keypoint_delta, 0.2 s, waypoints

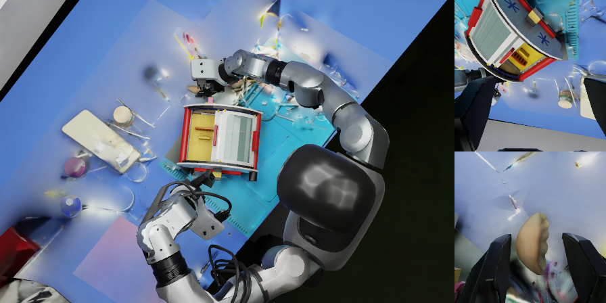R -77 1196 389, -69 72 -11, -8 8 99, 40. L -67 981 106, 11 91 40, -79 32 -53, 73. Camera 1206, 0 98 18, 100 0 0

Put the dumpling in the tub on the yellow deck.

R500501499499506541506499461 L500500500496501498504499502
